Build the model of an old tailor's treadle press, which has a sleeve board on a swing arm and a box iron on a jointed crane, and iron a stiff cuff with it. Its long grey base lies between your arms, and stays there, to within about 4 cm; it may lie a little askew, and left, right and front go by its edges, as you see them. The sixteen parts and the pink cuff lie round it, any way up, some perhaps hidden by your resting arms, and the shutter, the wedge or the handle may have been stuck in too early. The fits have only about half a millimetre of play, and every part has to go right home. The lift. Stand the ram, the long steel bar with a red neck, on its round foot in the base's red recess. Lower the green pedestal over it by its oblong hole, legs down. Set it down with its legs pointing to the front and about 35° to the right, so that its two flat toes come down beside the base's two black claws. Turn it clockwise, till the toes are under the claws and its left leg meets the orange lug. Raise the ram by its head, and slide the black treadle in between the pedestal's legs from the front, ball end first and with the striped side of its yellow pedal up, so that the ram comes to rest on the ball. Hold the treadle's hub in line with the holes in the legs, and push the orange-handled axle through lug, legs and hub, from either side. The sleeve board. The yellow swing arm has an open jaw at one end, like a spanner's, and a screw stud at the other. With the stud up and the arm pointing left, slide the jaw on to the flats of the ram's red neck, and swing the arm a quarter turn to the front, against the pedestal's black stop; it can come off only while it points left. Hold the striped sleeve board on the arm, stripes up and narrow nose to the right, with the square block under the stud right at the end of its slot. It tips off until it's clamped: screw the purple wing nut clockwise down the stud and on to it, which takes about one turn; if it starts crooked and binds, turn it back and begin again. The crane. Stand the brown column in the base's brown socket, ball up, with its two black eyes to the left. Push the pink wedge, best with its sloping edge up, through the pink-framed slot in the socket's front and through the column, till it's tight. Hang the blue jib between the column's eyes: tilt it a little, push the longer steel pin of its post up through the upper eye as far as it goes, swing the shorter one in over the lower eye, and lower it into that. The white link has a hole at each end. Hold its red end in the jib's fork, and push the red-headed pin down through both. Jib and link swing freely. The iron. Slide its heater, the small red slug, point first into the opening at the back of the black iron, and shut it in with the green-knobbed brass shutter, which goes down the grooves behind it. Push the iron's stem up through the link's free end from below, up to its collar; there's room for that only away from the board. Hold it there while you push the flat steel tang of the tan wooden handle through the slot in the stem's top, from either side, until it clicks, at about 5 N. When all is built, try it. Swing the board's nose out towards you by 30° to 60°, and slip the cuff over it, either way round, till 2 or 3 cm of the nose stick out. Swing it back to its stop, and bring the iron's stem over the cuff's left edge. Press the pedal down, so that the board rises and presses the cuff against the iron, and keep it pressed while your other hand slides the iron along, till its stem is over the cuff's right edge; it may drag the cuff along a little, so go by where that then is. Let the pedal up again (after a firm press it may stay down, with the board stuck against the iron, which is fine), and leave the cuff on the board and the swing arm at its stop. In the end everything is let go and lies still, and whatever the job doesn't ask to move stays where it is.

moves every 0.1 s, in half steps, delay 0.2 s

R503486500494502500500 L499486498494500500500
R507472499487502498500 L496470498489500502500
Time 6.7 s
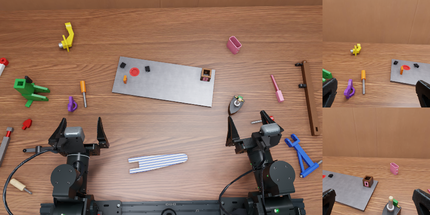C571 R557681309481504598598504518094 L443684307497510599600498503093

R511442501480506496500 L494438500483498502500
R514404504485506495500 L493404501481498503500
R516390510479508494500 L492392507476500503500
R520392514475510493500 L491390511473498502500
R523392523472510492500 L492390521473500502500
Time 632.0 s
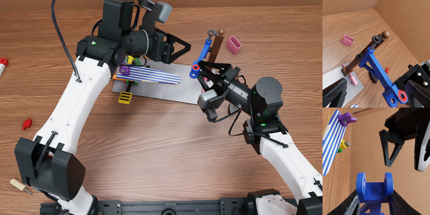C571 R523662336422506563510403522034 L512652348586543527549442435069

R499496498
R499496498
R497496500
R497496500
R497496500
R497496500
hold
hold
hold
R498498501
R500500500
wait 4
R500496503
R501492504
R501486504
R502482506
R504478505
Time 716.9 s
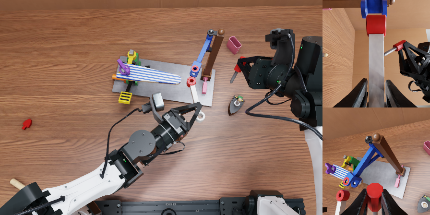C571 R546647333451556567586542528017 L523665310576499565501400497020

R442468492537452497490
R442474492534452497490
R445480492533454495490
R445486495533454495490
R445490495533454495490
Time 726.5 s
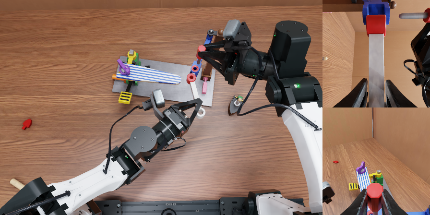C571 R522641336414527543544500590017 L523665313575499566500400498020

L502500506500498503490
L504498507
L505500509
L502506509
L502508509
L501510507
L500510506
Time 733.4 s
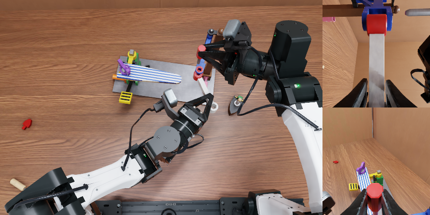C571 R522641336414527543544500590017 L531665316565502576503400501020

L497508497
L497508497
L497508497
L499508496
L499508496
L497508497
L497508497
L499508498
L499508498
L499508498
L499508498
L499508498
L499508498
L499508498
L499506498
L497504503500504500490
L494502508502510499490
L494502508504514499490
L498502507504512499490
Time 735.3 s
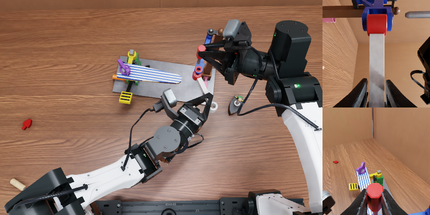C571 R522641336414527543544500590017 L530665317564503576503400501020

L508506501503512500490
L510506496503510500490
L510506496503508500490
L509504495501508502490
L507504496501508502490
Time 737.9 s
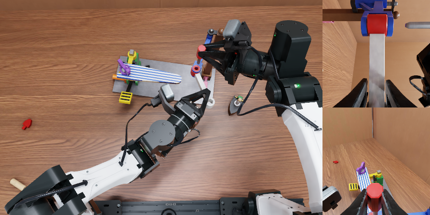C571 R522641336414527543544500590017 L529665319567502574501400501020

L505504496
L503504497
L503504497
R500506497501498502490 L500502497503504500490
R500512494501494502490 L497500497503508500490
R498516491498494501490 L497502497501506502490
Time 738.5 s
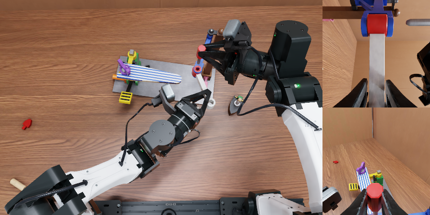C571 R522641336414527543544499590017 L529665319568502573501400501020

R498524489498490501490 L496502493503508500490
R499532490497490500490 L495502491503510500490
R501532492497492500490 L493504492503508500490
R503538492494492500490 L493502492503506500490
R503540492494490500490 L493502495
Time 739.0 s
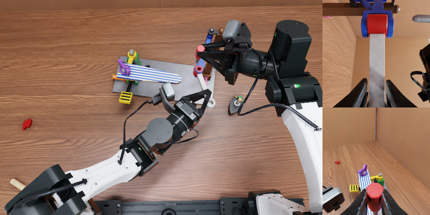C571 R521640335411525539540496592017 L530665319571501570501400500020

R503538495494492500490 L493502495
R503536495494494500490 L492502497
R503532495492496499490 L492502497
R505530496492498499490 L492502497
R505528496492500499490 L492502497
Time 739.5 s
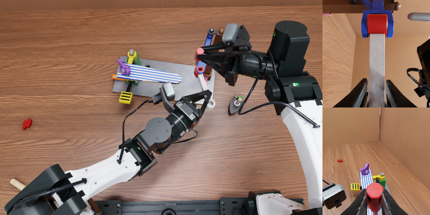C571 R521641334410524536536494593017 L530665319573501569501400500020

R505528496492500499490 L492502497
R505528496492500499490 L492502497
R505528496492500499490 L493500498
R505528496492500499490 L496500498
R505528496490500501490
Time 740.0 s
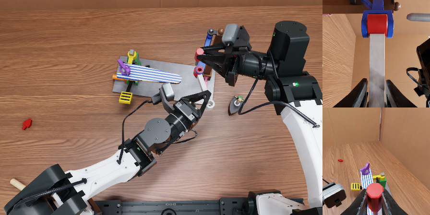C571 R521642334410524536536494593017 L529666319572500569501400499020

R505520496493500501490
R503510497
R502508499
R502508499
R502508499
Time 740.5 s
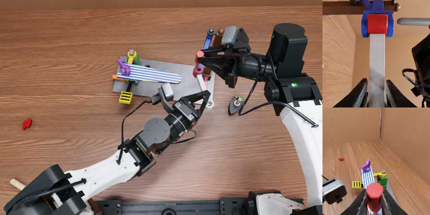C571 R521644334410525535536496593017 L529666318572500569501400499020

R502508499
R502508499
R502504499
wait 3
R503502497500496500490 L504500499500496500490
R509504495499492498490 L510498499500492500490
R507502496499494498490 L510498499500492500490
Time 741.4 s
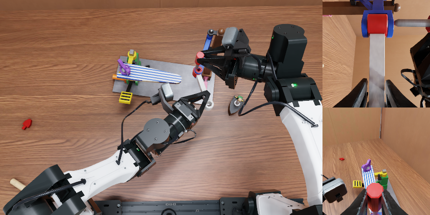C571 R521645334410525535536498593017 L529666318572500569501400499020

L510498499
R498500504 L507498502
R498500504 L507498502
R498500504 L508498503
R498500504 L508498503
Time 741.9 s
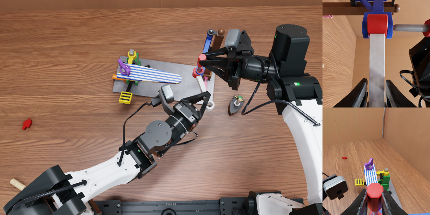C571 R523645333409525532533497594017 L529666318571501571501400499020

R498500504 L508498503
R498500504 L508498503
R498500504 L507498502
R498498504 L508498503
R498498504 L507498502
R500500503 L507498502
R500500503 L507498502
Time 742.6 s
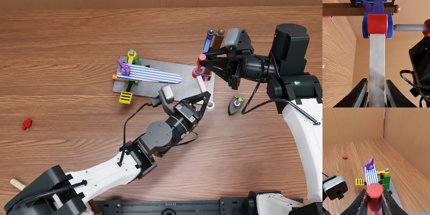C571 R522645333409525532533499595017 L529666318570501571502400499020

L507498502
L507498502
L505498503
R501498504 L504498502
R501500504 L503498500
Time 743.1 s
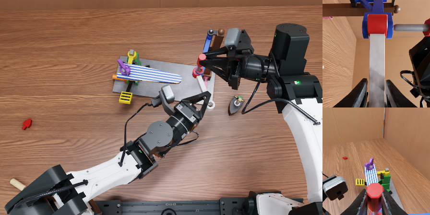C571 R522645333409525532533499595017 L530666318570501572502400499020

L503498500
L503498500
L503498500
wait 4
R504500502502496499490 L503498500500498500490
R507500499502492499490 L506498500500496500490
R504500499502492499490 L507498499499494498490
R503500497503494500490 L509498498499494498490
R503500497 L504498499
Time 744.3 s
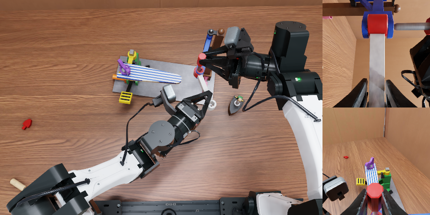C571 R523645333408527530531499595017 L530666318569501573502400499020

R503500497
R503500497
R504500499
R503500497 L503498497
R504500499
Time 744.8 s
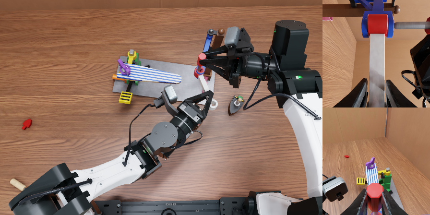C571 R522645333408527529530498595017 L531666318567501574502400499020

R504500499
R504500499
R504500499
R504500499
hold
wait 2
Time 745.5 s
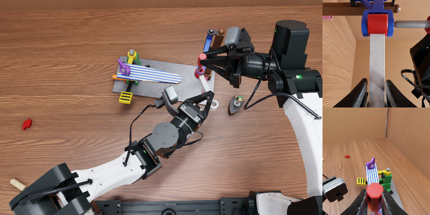C571 R523645333408526529529498596017 L531666318568501574501400500020

hold
hold
R503500497 L503500500
R506500498500498500490 L504500499500496500490
R504500499 L504500499
R502498499
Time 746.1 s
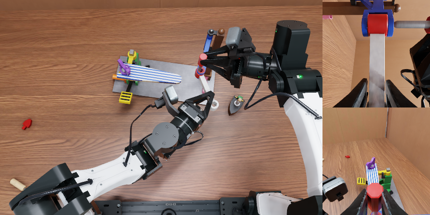C571 R524645333408526528529499596017 L532666318568501574501400500020

L497500503
L497500503
L497500503
L497500503
L497500503
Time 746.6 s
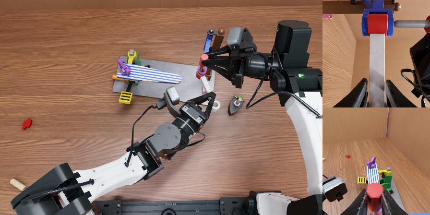C571 R524645333408526528528498596017 L532666318567501574501400500020

L497500503
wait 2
R502500499501494502490 L504500502500496500490
R506500498500490500490 L510500502500492500490
R506500498503490500490 L511500501500492500490
R500500497506492500490 L506500500
R497500497506496500490 L501500502
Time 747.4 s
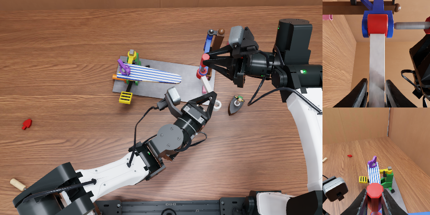C571 R525645333407527525526501597017 L533666318565501576501400500020

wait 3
R499502498
R499506498
R499512498
R500518497
R499524496
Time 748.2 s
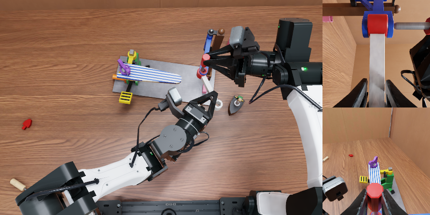C571 R525645333407526524525498597017 L534666318563501577501400500020

R499528496
R500534494
R502538496
R503542497495504497490
R503548497492504497490
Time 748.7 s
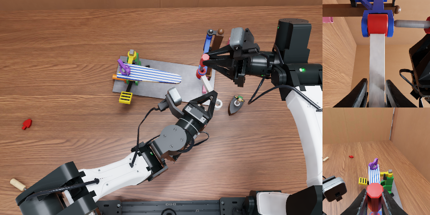C571 R524645333405523523522495597017 L533666318563501578501400500020

R504550499489504496490
R500500500500500500490
hold
hold
hold
